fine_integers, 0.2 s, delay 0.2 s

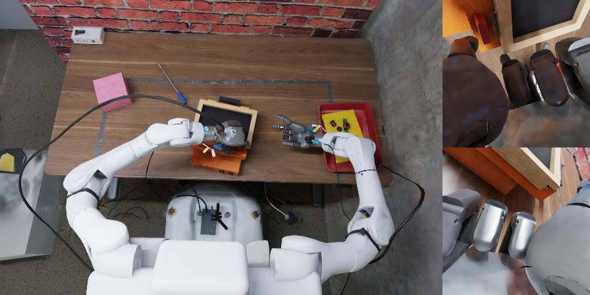R 533 -249 127, 36 93 -1, 1 0 100, 91, tips -33 -105 249, -33 -214 250, -3 -137 150, 18 -140 143, 34 -152 127. L 416 -90 156, 7 -12 -99, 50 -86 13, 37, tips -48 143 239, -46 187 238, -19 146 142, 0 150 132, 19 159 122. Camera 29 -29 1306, 32 0 -95, 3 -100 1
53259,-24937,12676,3846,20300,20189,9141,-3341,-10540,24927,-3299,-21395,24972,-336,-13711,14995,1815,-14013,14284,3409,-15178,12680,41603,-9043,15567,29071,7800,495,3652,-4755,14276,23852,-4610,18699,23785,-1900,14558,14183,-21,15049,13160,1896,15879,12215

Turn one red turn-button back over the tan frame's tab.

53265,-24929,12671,3843,20296,20190,9398,-3331,-10565,24934,-3275,-21341,24984,-336,-13711,14995,1815,-14014,14284,3408,-15178,12680,41710,-9019,14796,29071,7789,458,3965,-4745,14299,23846,-4598,18668,23778,-1900,14558,14182,-21,15049,13160,1896,15879,12215
